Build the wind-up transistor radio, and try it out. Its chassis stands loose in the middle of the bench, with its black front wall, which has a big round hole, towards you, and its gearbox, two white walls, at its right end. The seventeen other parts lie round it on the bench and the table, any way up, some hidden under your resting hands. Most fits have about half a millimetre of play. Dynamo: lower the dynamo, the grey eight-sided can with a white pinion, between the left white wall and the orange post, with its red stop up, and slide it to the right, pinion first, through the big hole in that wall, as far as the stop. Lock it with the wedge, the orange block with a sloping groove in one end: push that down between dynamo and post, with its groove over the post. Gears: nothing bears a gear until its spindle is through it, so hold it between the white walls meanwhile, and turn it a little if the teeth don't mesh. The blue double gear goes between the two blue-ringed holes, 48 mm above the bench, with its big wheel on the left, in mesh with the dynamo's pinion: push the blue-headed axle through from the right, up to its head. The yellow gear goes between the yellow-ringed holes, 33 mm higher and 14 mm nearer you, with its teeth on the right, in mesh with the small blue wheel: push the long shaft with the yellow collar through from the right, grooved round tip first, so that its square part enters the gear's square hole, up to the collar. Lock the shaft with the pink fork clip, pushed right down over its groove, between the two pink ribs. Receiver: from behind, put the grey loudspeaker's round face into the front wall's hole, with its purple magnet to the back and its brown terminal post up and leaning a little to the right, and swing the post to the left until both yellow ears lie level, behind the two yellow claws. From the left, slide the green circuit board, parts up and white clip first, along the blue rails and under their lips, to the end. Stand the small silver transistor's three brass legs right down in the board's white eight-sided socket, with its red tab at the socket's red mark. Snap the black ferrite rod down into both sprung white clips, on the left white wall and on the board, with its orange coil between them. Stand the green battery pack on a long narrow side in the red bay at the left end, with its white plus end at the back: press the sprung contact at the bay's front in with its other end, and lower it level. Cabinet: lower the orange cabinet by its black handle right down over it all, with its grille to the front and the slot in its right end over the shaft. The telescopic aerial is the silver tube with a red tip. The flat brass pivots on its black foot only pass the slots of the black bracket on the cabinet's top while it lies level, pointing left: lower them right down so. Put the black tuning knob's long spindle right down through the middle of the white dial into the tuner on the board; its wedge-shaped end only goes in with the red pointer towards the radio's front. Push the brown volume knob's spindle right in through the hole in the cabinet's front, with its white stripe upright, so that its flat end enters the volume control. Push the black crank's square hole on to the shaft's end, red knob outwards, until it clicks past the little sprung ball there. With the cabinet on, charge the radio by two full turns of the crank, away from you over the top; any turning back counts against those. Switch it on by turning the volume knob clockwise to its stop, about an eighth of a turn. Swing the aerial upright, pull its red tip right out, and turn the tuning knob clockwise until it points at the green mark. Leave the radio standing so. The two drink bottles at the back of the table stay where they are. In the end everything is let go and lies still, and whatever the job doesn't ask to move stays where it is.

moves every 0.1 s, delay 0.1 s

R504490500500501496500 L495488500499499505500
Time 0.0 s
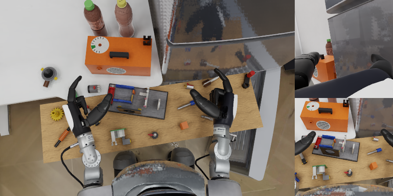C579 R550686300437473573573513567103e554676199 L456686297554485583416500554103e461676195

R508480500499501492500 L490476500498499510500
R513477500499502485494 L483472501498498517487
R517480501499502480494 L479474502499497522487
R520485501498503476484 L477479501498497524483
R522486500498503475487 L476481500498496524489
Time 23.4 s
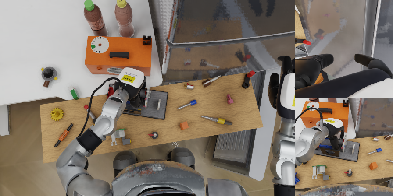C579 R595655302502560580497420560041e582650199 L496719299534593487523505597029e446669238

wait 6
L500499500
hold
hold
hold
hold
L500501501
hold
hold
L499502501
L498502501
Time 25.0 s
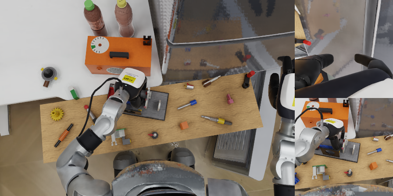C579 R595655302502560580497420560041e582650199 L496719299534593487523506597029e446669238

L498501501
L498501501
hold
hold
hold
L499501500
L499501499
L498501499
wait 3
L497501500
L493501501
L494501500
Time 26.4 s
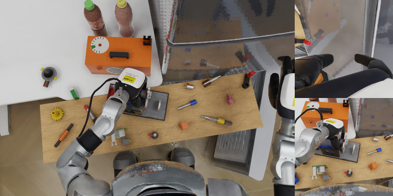C579 R595655302502560580497420560041e582650199 L496719299534593487524504597029e446669237

L492501501
L491502500
L491502500
L493502500
L495502499
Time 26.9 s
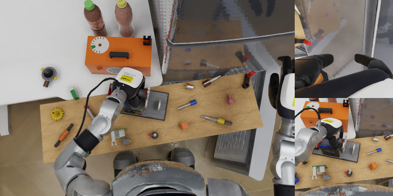C579 R595655302502560580497420560041e582650199 L494719300535593488524504597029e445669237

L496502499
L496502499
L496502499
L497502499
L498502499
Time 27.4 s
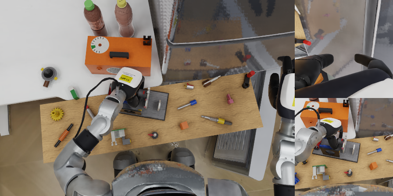C579 R595655302502560580497420560041e582650199 L494719300535593488524504597029e444669237

L498502499
L499502499
hold
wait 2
L500499499500501502490
L500498500501502503490
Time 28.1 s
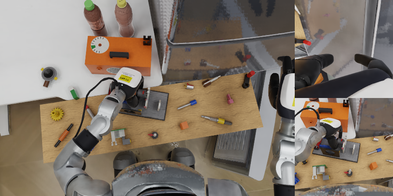C579 R595655302502560580497420560041e582650199 L493719300534593487523505597029e444668237

L500498500501502503490
L501498500502502502490
hold
hold
hold
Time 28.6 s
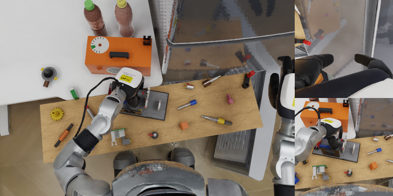C579 R595655302502560580497420560041e582650199 L493719299532594487524505597029e444668237

L503499501
L506499500502500501490
L506499500
L505498500
L503499500
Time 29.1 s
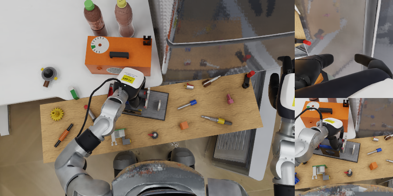C579 R595655302502560580497420560041e582650199 L495719299531594488525504597029e445669237

L502499500
L502499501
L502499501
hold
L503500500
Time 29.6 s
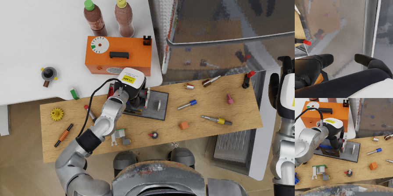C579 R595655302502560580497420560041e582650199 L495719299531594488525504597029e446669237

L506500499
L506500499
L503500499
hold
hold
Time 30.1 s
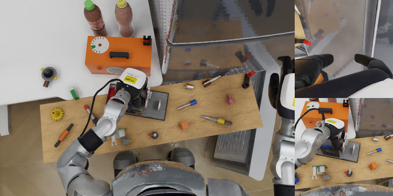C579 R595655302502560580497420560041e582650199 L496719299531594488524504597029e446669238

hold
L502499500
L503499499
L504499499500501499490
L505499498
L505499499
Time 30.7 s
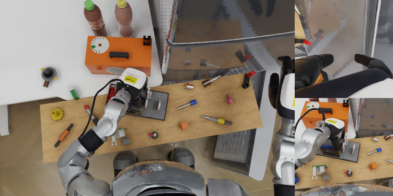C579 R595655302502560580497420560041e582650199 L496719299531594489524504597029e446670238

L504499499
L504499499
L504499499
L504499499
L503499499
L503499499
L503500499
L502500499
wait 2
